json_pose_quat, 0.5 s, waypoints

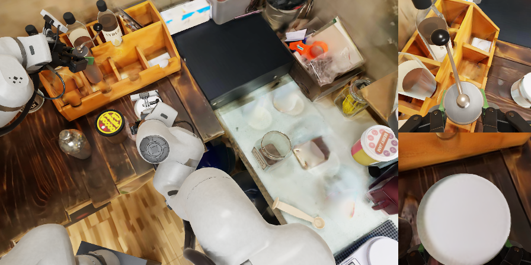R 521 272 164, 55 33 -77, 53 -85 1, 89. L 590 485 347, 65 -31 -69, -43 -91 0, 46. Camera 144 0 1051, 38 10 -92, 26 -97 0
{"right": {"position": [0.521, 0.272, 0.164], "rotation": [0.089, -0.904, -0.259, -0.328], "gripper": 0.089}, "left": {"position": [0.590, 0.485, 0.347], "rotation": [0.087, 0.898, -0.200, 0.382], "gripper": 0.046}}

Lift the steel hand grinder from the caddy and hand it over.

{"right": {"position": [0.522, 0.274, 0.156], "rotation": [0.093, -0.903, -0.256, -0.331], "gripper": 0.050}, "left": {"gripper": 0.006}}
